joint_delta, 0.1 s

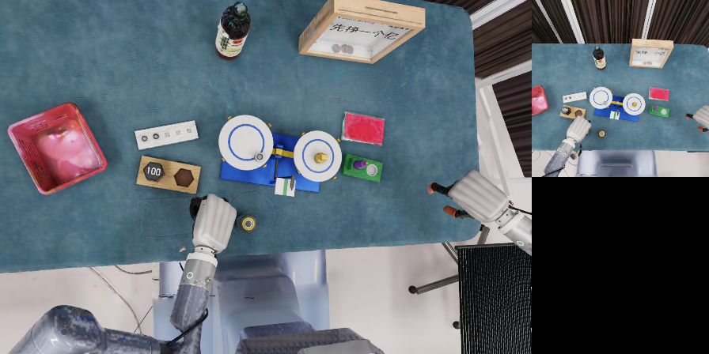R joints 49 -55 -39 -76 -98 82 17, 324 -376 150, -18 18 -97, 72 70 0, 49, tips -15 90 129, -26 136 140, -29 76 89, -43 78 74, -58 79 61. L joints -43 -89 8 -121 46 84 84, 305 179 71, 4 10 -99, 81 -58 -2, 47, tips 8 89 127, 26 129 145, 23 80 76, 40 82 68, 57 81 60. Camera 350 246 894, 5 -25 -97, -3 -97 25

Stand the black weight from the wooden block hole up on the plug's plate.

R500500500500500500500504t500500500i500499500 L486469467506436561573506t500500500i500499500
